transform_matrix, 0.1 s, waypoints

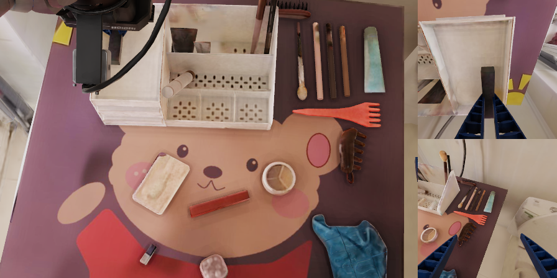R 339 -320 170, 78 20 -59, 27 -96 4, 101. L 537 129 131, 10 -1 -99, 4 100 0, 11. Camera 159 -6 802, 30 0 -95, 0 -100 0
right matrix: 0.561 0.268 0.783 0.339 0.186 -0.963 0.196 -0.320 0.806 0.036 -0.590 0.170; gripper: 0.101
left matrix: -0.994 0.044 0.101 0.537 0.043 0.999 -0.008 0.129 -0.101 -0.003 -0.995 0.131; gripper: 0.011

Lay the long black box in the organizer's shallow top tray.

left matrix: -0.994 0.040 0.099 0.538 0.040 0.999 0.000 0.135 -0.099 0.004 -0.995 0.115; gripper: 0.010
